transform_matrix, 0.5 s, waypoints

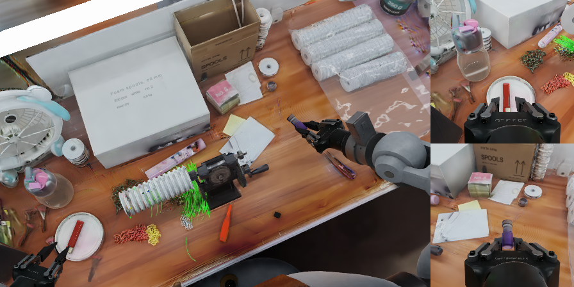R 394 -303 60, 67 22 -71, 31 -95 0, 21. L 350 348 68, 54 -45 -71, -64 -77 0, 30. Camera 118 60 1018, 32 -14 -94, -40 -92 0
right matrix: 0.675 0.311 0.669 0.394 0.224 -0.950 0.217 -0.303 0.703 0.003 -0.711 0.060; gripper: 0.021
left matrix: 0.546 -0.642 0.539 0.350 -0.457 -0.767 -0.451 0.348 0.702 0.000 -0.712 0.068; gripper: 0.030

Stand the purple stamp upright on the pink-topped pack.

right matrix: 0.790 0.002 0.614 0.428 -0.264 -0.902 0.343 -0.281 0.554 -0.433 -0.711 0.090; gripper: 0.000
left matrix: 0.546 -0.642 0.538 0.350 -0.457 -0.766 -0.451 0.347 0.702 0.000 -0.712 0.068
